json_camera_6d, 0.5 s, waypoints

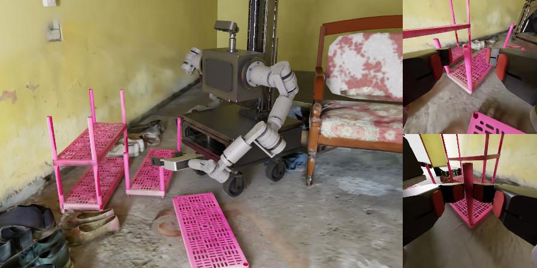R -158 -57 2508, -70 46 -55, -68 -19 71, 3. L -207 131 1937, -54 -3 84, 84 -10 54, 106. Camera 1042, 0 -94 -34
{"right": {"position": [-0.158, -0.057, 2.508], "rotation": [-0.222, -0.867, -0.446, -0.683, -0.188, 0.706], "gripper": 0.003}, "left": {"position": [-0.207, 0.131, 1.937], "rotation": [-0.072, -0.994, -0.080, 0.838, -0.104, 0.535], "gripper": 0.106}}

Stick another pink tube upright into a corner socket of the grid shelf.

{"right": {"position": [-0.158, -0.052, 2.510], "rotation": [-0.228, -0.868, -0.440, -0.684, -0.179, 0.707], "gripper": 0.000}, "left": {"position": [-0.206, 0.135, 1.938], "rotation": [-0.079, -0.994, -0.077, 0.838, -0.109, 0.534], "gripper": 0.106}}
